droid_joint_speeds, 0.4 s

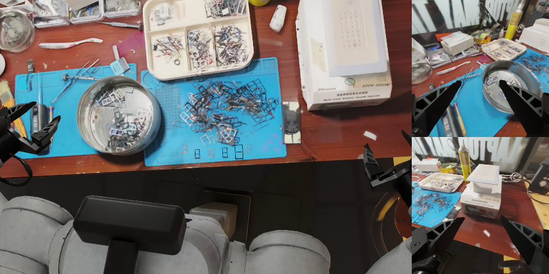R joints -124 -78 153 -122 0 28 82, 255 -404 182, 75 31 -59, 39 -92 1, 82. L joints 124 -80 -153 -121 2 30 -83, 252 400 176, 74 -31 -59, -38 -92 1, 82. Camera 135 -145 1019, 11 15 -98, 11 -98 -14

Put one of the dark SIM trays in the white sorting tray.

[-0.09, 0.15, -0.07, 0.06, 0.19, 0.24, 0.03, 0.66, 0.00, 0.00, 0.00, 0.00, 0.00, 0.00, 0.00, 0.00]
